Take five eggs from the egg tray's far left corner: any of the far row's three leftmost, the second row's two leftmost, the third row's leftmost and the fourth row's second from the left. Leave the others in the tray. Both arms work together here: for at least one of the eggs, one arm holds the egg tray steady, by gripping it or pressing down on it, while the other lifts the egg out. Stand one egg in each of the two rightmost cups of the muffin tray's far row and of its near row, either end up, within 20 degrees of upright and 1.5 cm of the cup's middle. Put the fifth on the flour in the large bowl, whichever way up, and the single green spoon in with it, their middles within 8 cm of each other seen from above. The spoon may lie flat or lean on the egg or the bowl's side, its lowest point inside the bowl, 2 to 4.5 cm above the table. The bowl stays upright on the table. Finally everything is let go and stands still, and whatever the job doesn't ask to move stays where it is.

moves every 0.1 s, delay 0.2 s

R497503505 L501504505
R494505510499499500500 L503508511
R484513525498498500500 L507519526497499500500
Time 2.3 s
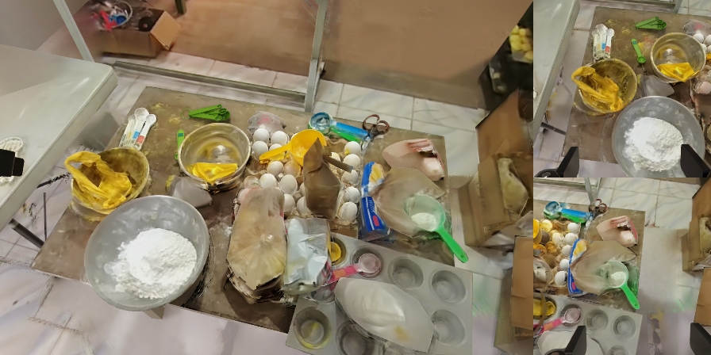C555 R597582303504587549600499493087 L417584313505587549600500491088

R475520538497496499500 L511530540496498500500
R463529556495493499462 L516544558493496500460
R454536569494491498462 L520555573491495500460
R447540579492489498462 L523563583488494500460
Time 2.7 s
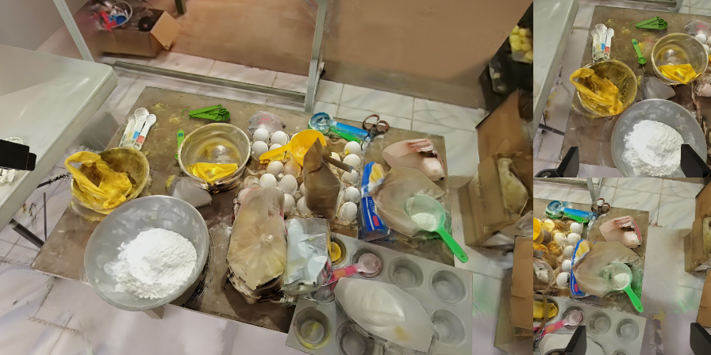C555 R593586309503588547600499495087 L418588320504588547600500492088

R442543585491487498490 L525569589486493500490
R439546587490486497470 L526571592485492500463
R437547588489484497485 L527572593484492500479
R435548588488483497500 L527574594484491500489
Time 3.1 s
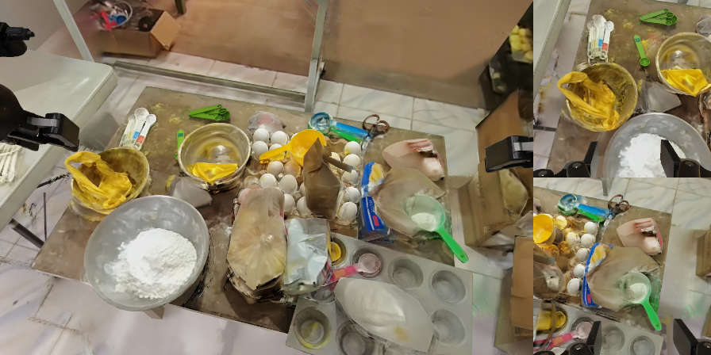C555 R580595328501591541600497504049 L423603340503593537600498497048

R434549588487482497500 L527575594483491500489
R433549587487482497500 L527576593483491500500
R432550586486482497500 L527576592483491500500
R431550584486481497500 L527578591483492500500
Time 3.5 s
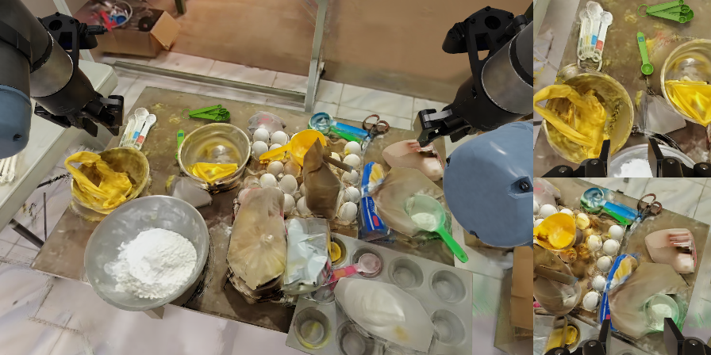C555 R566605346499594533598495517049 L428618360501597526600498504037

R429551582486481497500 L526579590484492500500
R427551580486482497500 L525580588485493500500
R425552577487482497500 L524581585486493500500
R423553574487483497500 L521578572489494500500
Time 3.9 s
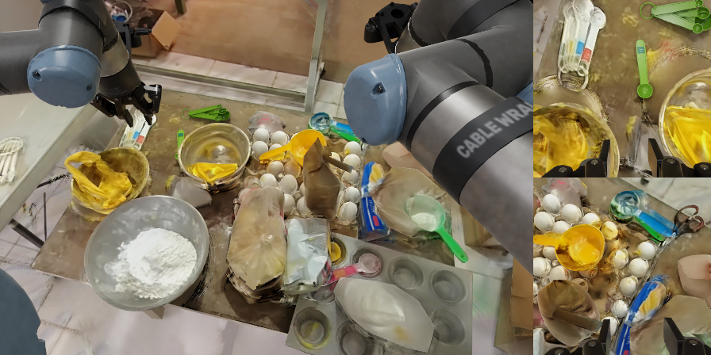C555 R547618368497598520594496534049 L434639385500599511599499512037

R421554572488483497500 L517575559491495500500
R421558569489484497500 L512570540494497500500
R422561567489485497500 L508566524496498500500
R430566559491487498500 L505556513
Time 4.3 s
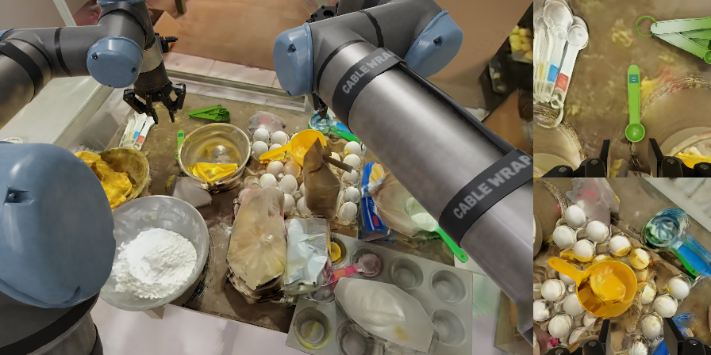C555 R529631386498600509588497548049 L439657402500600502599500517037

R438569551492489498500 L503547507
R455567536494492499500 L502535503
R470564523496495499500 L501527501
R483554513497497499500 L501518500
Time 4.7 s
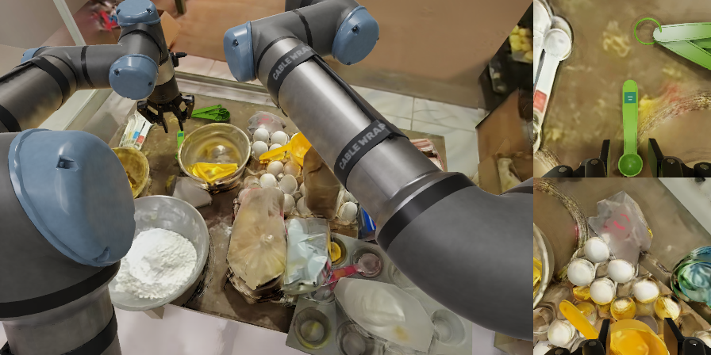C555 R512646400499600502582499557049 L440669405500600500598500518037

R491545507 L501511500
R495533504 L501507499
R497524502 L501504499
R498517500 L500503499
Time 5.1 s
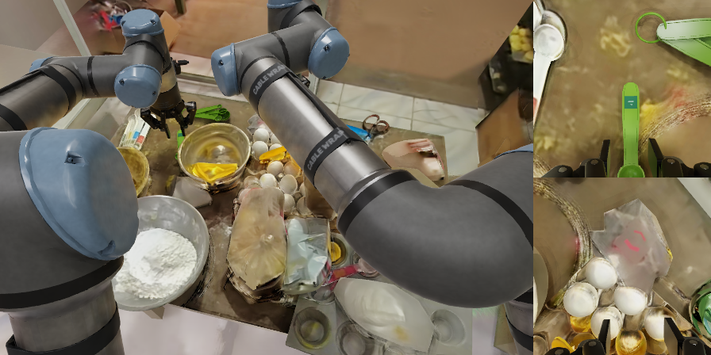C555 R508658403500600500581500558049 L440673405500600500598500518037

R499511500 L500502500
R499507499 L500502500
R499504499
R499503499
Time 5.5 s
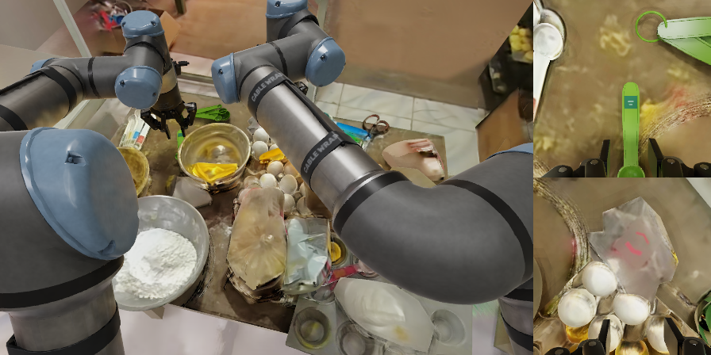C555 R508662403500600499581500559049 L440673405500600500598500518037

R499502500
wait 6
R498506500 L502505500
R498512499 L503510501
R498518500 L503516501
R499523499 L503520500
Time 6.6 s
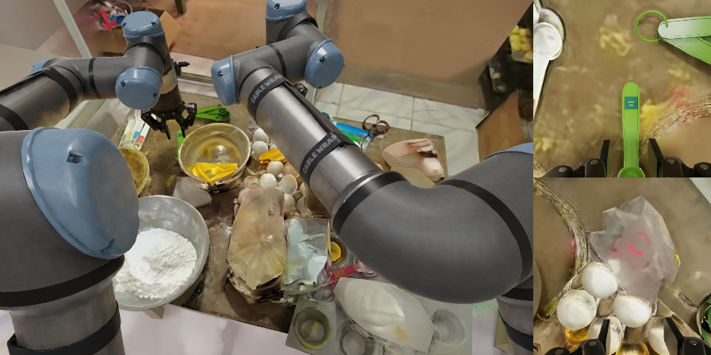C555 R508663403500600499581500559049 L440674405500600500598500518037

R499524499 L502521500
R500523499 L501520499
R500519499 L501518499
R500517499 L500516499
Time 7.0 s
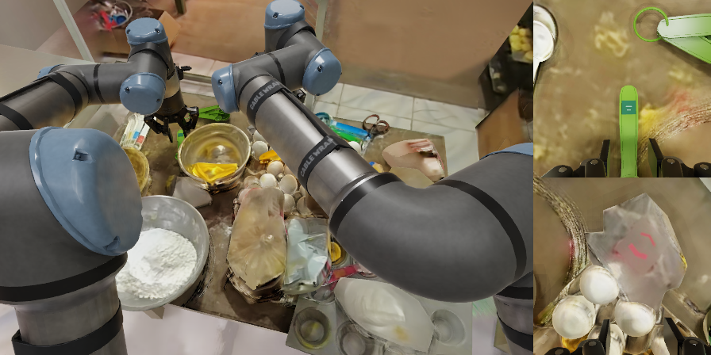C555 R507668403500600499581500559049 L440679405500600500598500518037

R500512499 L500512499
R500509499 L500509499
R500506500500500500460 L500506499500500500464
R501504500500500500460 L500504499500500500464
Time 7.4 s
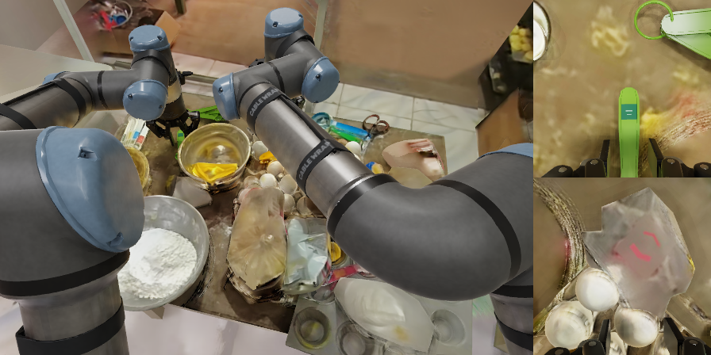C555 R507671403500600499581500559049 L440682405500600500598500518037

R501503500500500500460 L500503499500500500464
R501502499 L500502499
R501502499500500500460 L500502499500500500478
R501502499500500500465 L500501499500500500484
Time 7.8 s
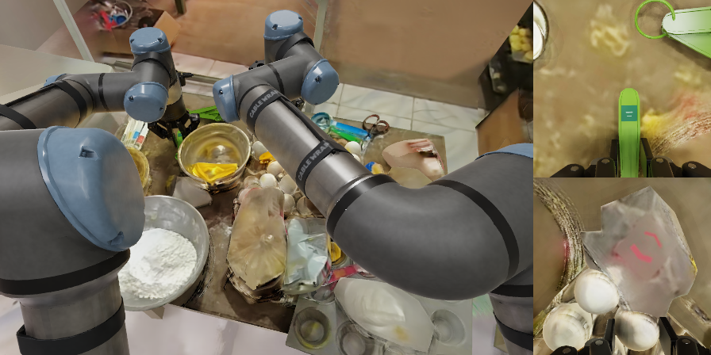C555 R507672403500600499581500559035 L440683405500600500598500518017

R501501499500500500465 L500501498500500500484
R501501499500500500465 L500501498499500500484
L500501498
L500501498
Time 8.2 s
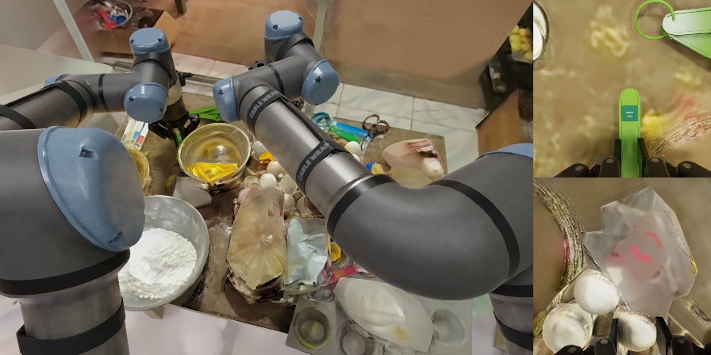C555 R507672403500600500581500559035 L440683406500600501598500518017

R501498499 L500498498
R501495499 L500495499
R501487499 L500487499
R501478499 L500478500
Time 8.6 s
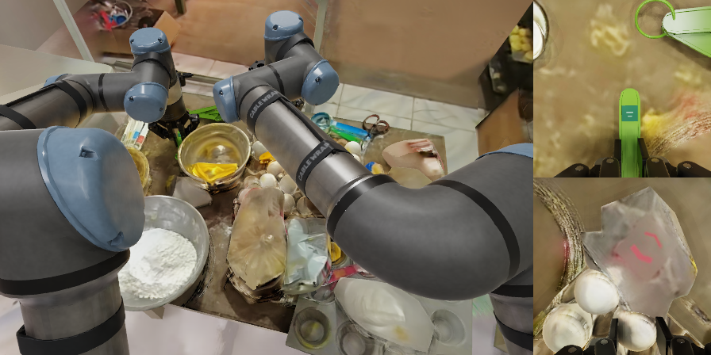C555 R507672403500600500581500559035 L440683405500600500598500518017

R501461500 L500461500
R500447500 L500446500
R506432498501502500490 L500426495
R512420495501504500490 L499409490
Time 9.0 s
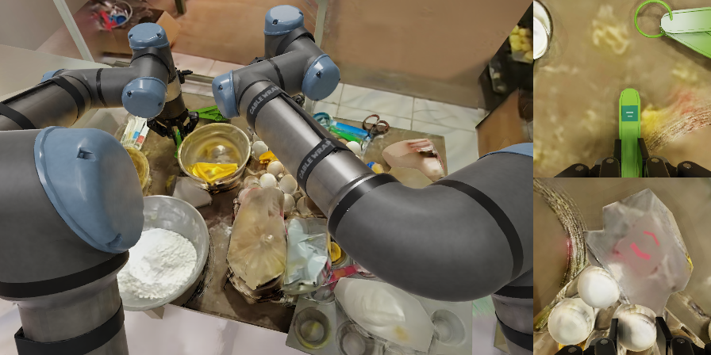C555 R507668403500600499581500559035 L440679405500600499598500518017

R532420487501506500490 L498401479
R551424481500508500490 L497397468
R573441471500510500490 L495413452
R590457464500512500490 L494429439
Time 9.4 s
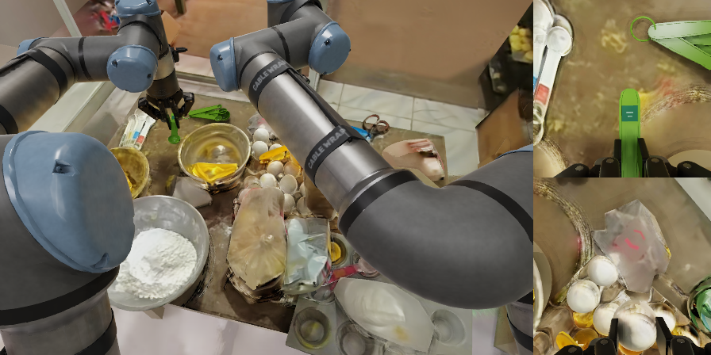C555 R511649402500600500582500557035 L441657402500600499598500517017

R598474454500513500490 L492457420
R600485448500514500490 L491479407
R593493433500515500490 L490497395
R585497421500516500490 L489508388
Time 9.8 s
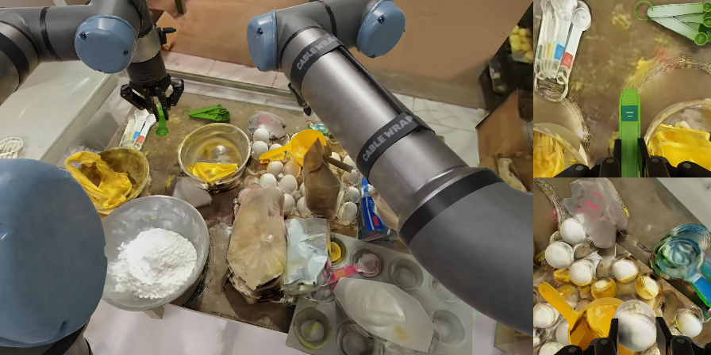C555 R533639393500600499588500548035 L439642386500600499598500517017

R571500407500517500490 L489514383
R560501397501518500490 L489518380
R546502389501519500490 L489521380
R536502383501519500490 L489524380
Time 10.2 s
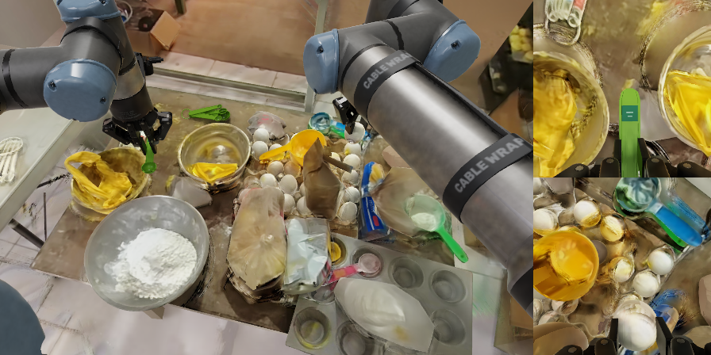C555 R552639374500600499593500536035 L437644360500600499598500517017

R525502380500519500490 L490532391
R518502378500519500490 L491540402
R510503377500518500490 L494547427
R506503377500518500490 L496551450
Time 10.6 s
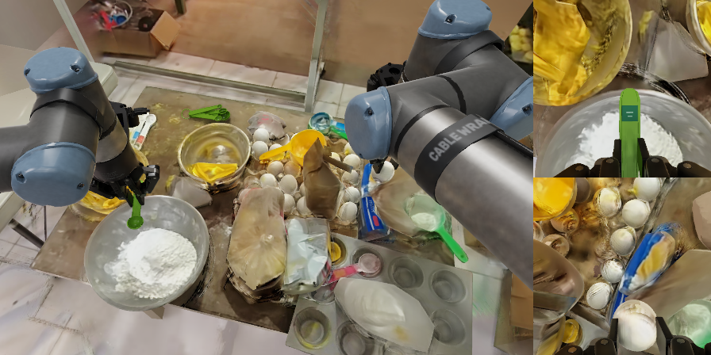C555 R561639347500600499598500521035 L435650332500600499598500517017

R503506377500517500490 L497547470
R501508377500517500490 L498542484
R501513377500516500490 L499531492
R501517377500515500490 L499524496
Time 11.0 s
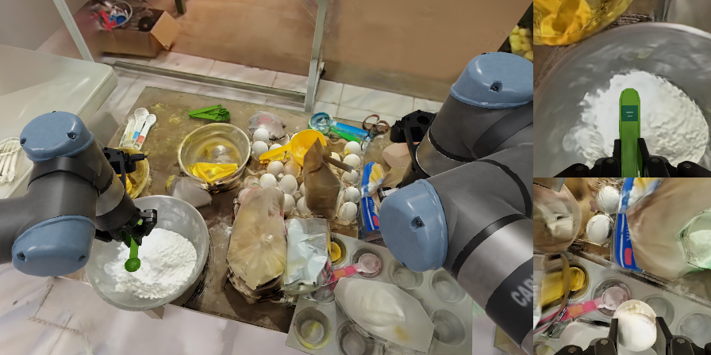C555 R562639321500600499600500508035 L435661321500600499598500517017

R501527385500513500490 L499515498
R501535392500512500490 L499508499
R501542414500510500490 L499504500
R501547434500508500490
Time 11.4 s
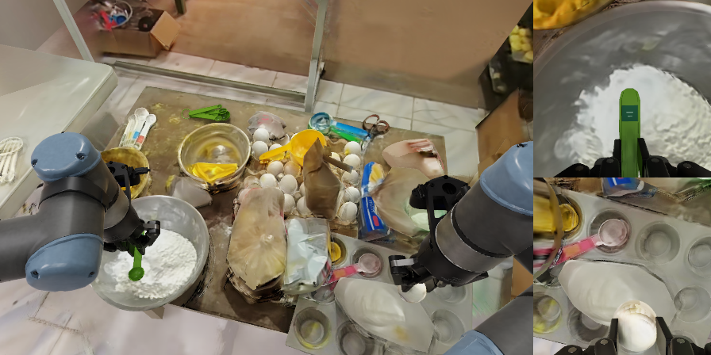C555 R562643289500600499600500495035 L435667319500600500598500517017

R502545457500505500490
R501541475500504500490
R501532486
R501524493
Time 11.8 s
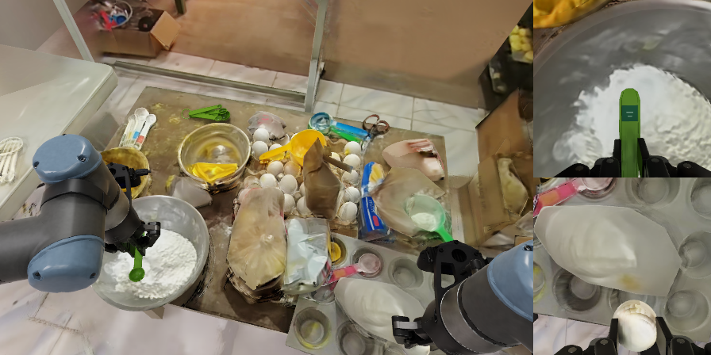C555 R562654274500600499599500489035 L435668319500600500598500517017

R501516496
R501510498
R501506499
R500504499
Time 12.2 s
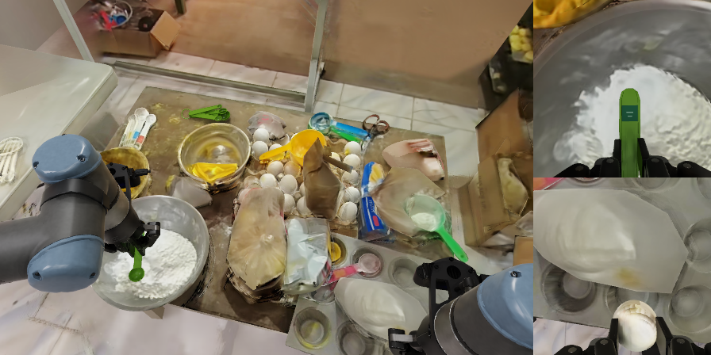C555 R563659272500600499599500488035 L434668319500600500598500518017

R500502499
hold
hold
hold
